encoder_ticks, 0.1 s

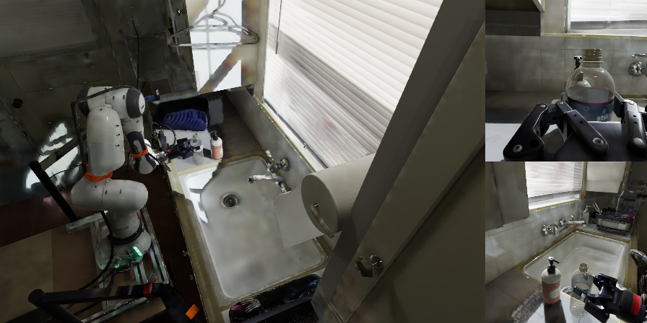R joints 61 30 5 -138 -110 85 -12, 429 343 131, 99 -10 9, -10 -99 1, 63. Camera 132 -757 1091, 33 64 -70, 89 -46 0
2742,2394,2105,472,792,3017,1916,63

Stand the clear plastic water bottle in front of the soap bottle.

2744,2432,2103,498,793,3004,1936,63
